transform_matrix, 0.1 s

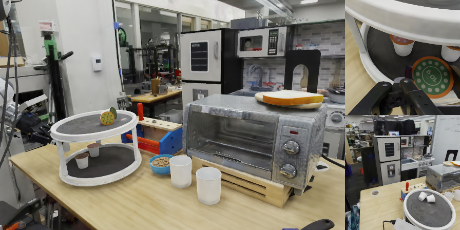R 442 398 106, 44 -69 -58, -85 -53 -1, 48. Camera -31 -427 433, 81 52 -28, 53 -85 -5
matrix: 0.299 -0.847 0.439 0.442 -0.493 -0.531 -0.690 0.398 0.817 -0.010 -0.576 0.106; gripper: 0.048

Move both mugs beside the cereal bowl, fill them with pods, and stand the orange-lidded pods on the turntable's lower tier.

matrix: 0.237 -0.915 0.325 0.457 -0.531 -0.402 -0.746 0.357 0.813 0.004 -0.582 0.074; gripper: 0.031
